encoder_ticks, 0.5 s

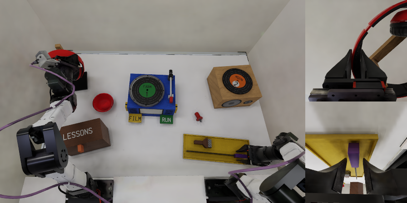R joints -49 82 38 -52 -7 47, 135 -388 20, 2 17 -99, -99 10 0, 36. L joints 12 105 63 42 2 -40, 548 393 231, 98 17 -1, -14 75 -65, 15. Camera 35 49 887, 41 -2 -91, -1 -100 2
1490,2984,2475,1462,1964,2581,36,2182,3244,2763,2524,2068,1588,15

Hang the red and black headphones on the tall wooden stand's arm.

1490,2984,2475,1462,1964,2581,36,2179,3245,2746,2538,2065,1589,0
